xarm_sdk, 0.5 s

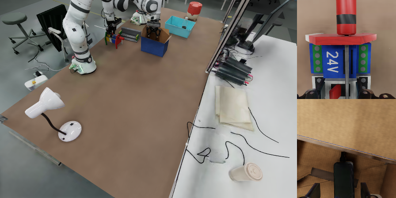R 374 21 134, 6 -18 -98, -95 -31 0, 60. L -28 -91 103, 0 0 -100, -2 -100 0, 45. Camera 844 -1147 858, -21 55 -81, 90 44 6
right.set_servo_cartesian([374.2, 20.9, 134.2, -179.9, -11.2, -71.9])
right.set_gripper_position(575)
left.set_servo_cartesian([-28.1, -91.4, 103.4, -179.8, 0.1, -1.3])
left.set_gripper_position(431)

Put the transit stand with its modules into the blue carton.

right.set_servo_cartesian([373.6, 21.3, 234.8, -180.3, -11.1, -71.8])
right.set_gripper_position(569)
left.set_servo_cartesian([-28.2, -91.5, 103.5, -179.8, 0.1, -1.2])
left.set_gripper_position(49)
